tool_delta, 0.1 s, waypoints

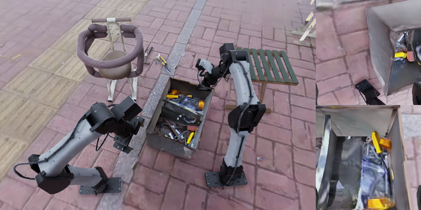R 215 692 633, -60 77 19, 31 1 95, 97. L -91 685 320, 30 94 17, 41 -28 87, 97. Camera 978, 0 82 57, 100 0 0

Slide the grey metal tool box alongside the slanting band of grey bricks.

R505487486500501492501 L507495496500503494501
